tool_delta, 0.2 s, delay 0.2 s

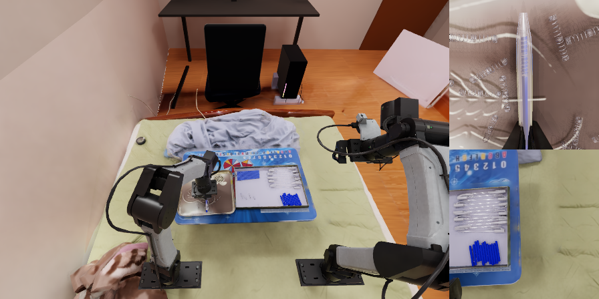R 396 492 387, 1 88 48, 100 0 -2, 98. L -94 786 393, 0 100 0, 100 0 8, 6. Camera 804, -1 76 65, 100 2 0

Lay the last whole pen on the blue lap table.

L500501458500500500494
